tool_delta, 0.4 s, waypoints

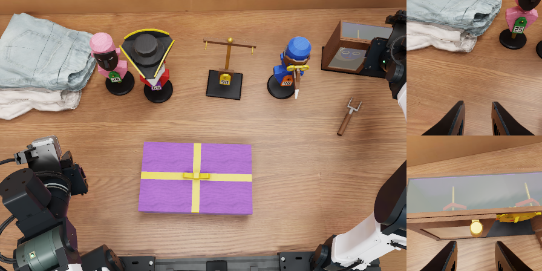R 426 710 469, 15 68 72, 98 1 -21, 29. L -293 694 193, -17 57 80, 98 -1 21, 22. Camera 899, 0 94 33, 100 0 0

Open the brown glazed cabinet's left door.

R501501528500501500501 L500500500
